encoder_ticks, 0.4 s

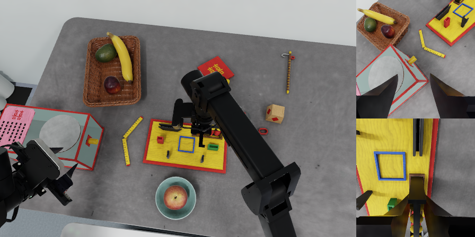R joints 33 145 141 -85 1 -56, 408 -43 67, -1 -1 -100, 100 -1 -1, 17. L joints 8 48 53 -56 16 49, 234 288 211, 62 -18 -76, -60 -73 -32, 49. Camera 144 5 765, 38 4 -92, 11 -99 0
2427,3699,3652,1079,2055,1408,17,2142,2591,2648,1408,2234,2604,49

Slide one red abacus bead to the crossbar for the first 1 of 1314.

2427,3699,3651,1080,2055,1408,34,2142,2591,2648,1408,2234,2604,50
